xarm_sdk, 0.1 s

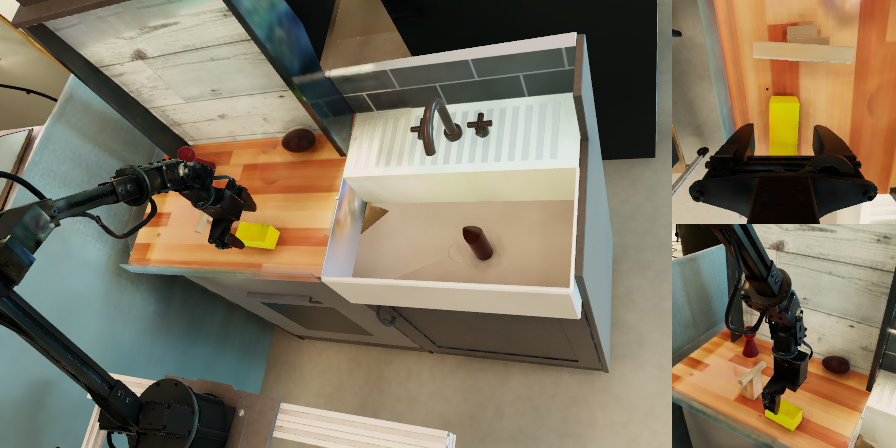R 291 51 147, 1 0 -100, 100 -2 1, 54. Camera 21 -500 792, 34 49 -80, 23 -87 -43
arm.set_servo_cartesian([290.7, 51.1, 146.8, 179.4, 0.0, 89.1])
arm.set_gripper_position(827)

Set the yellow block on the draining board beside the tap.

arm.set_servo_cartesian([292.2, 50.3, 145.7, 179.7, 0.1, 88.0])
arm.set_gripper_position(842)
